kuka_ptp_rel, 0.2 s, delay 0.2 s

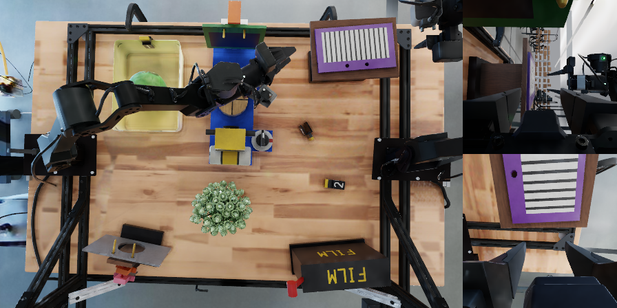R joints -81 92 84 -82 -1 -84, 279 -413 178, 0 2 -100, 100 5 0, 48. L joints 19 134 79 54 -11 89, 241 -127 145, 50 -87 -2, 2 -1 100, 48. Camera -14 -5 737, 3 2 -100, 2 -100 -2

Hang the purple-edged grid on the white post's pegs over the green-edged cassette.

R: GRIP(48.1)
L: PTP_REL {A1 0.11, A2 0.89, A3 0.03, A4 1.39, A5 0.34, A6 0.03}
L: GRIP(48.2)
